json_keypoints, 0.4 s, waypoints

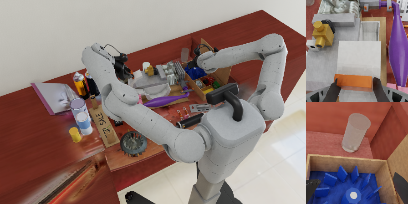R 584 -284 152, 74 -27 -61, -12 -95 28, 81. L 537 170 278, 5 -66 -75, -99 9 -14, 37. Camera -363 525 1178, 57 -31 -76, -48 -88 0
{"right": {"points": [495.2, -251.4, 225.2, 590.7, -236.0, 138.0, 578.2, -332.4, 166.0]}, "left": {"points": [531.2, 248.4, 368.3, 509.0, 172.1, 273.9, 565.3, 167.0, 282.1]}}

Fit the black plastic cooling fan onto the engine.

{"right": {"points": [445.3, -194.2, 250.1, 550.4, -184.1, 173.7, 559.0, -257.5, 243.5]}, "left": {"points": [531.2, 248.4, 368.2, 512.7, 171.7, 274.5, 561.6, 167.3, 281.6]}}
